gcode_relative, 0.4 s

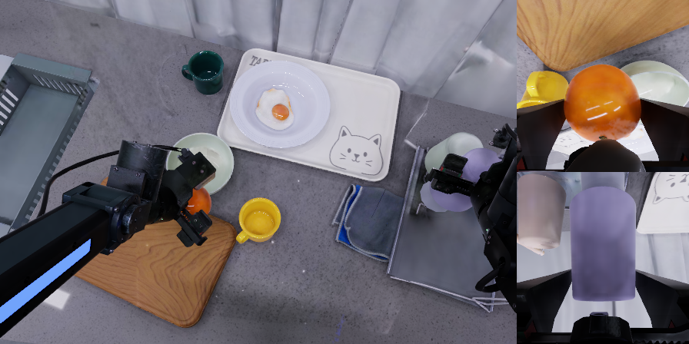R 492 -313 209, 74 -20 -65, 26 97 0, 73. L 409 157 113, 33 -26 -91, 66 75 3, 70. Camera 232 15 778, 35 3 -93, 12 -99 1

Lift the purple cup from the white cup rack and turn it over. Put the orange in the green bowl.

T1 G91 G1 X-3.1 Y7.0 Z42.7 A1.5 B0.2 C0.5 S31.6
T2 G91 G1 X28.3 Y0.9 Z3.6 A0.4 B-0.6 C-0.8 S29.3
